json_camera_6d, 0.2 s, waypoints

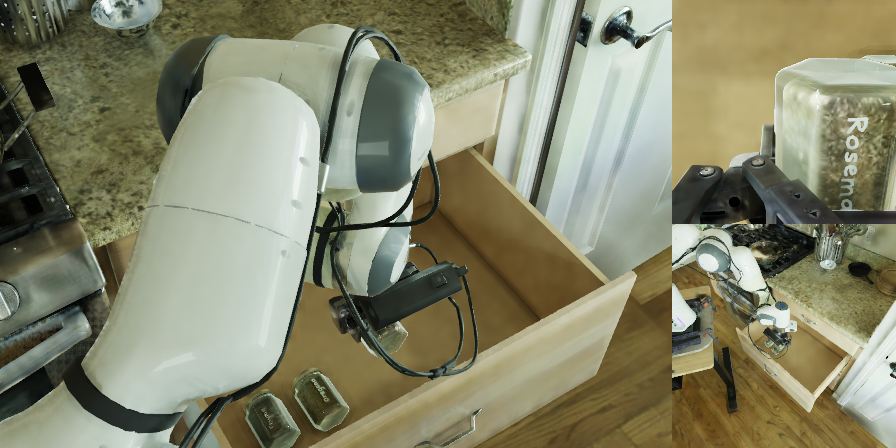R 59 154 1298, 3 68 73, -87 37 -32, 66. Camera 852, 0 -67 -74
{"arm": {"position": [0.059, 0.154, 1.298], "rotation": [0.492, 0.625, -0.605, -0.870, 0.374, -0.321], "gripper": 0.066}}

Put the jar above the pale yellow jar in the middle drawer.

{"arm": {"position": [0.056, 0.168, 1.341], "rotation": [0.509, 0.640, -0.577, -0.861, 0.381, -0.336], "gripper": 0.026}}
